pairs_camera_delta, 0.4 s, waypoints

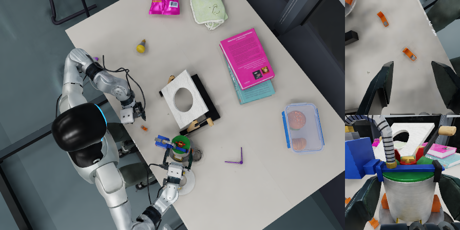R 29 126 1098, 20 -95 24, 98 20 -4, 71. L -139 21 1183, 29 68 67, -96 21 21, 50. Camera 1229, 0 -24 -97

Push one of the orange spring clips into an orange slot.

R: grip=-13 | L: position x=+30 y=+8 z=+8 rotation rx=+16.6 ry=-5.1 rz=+24.7 grip=-1
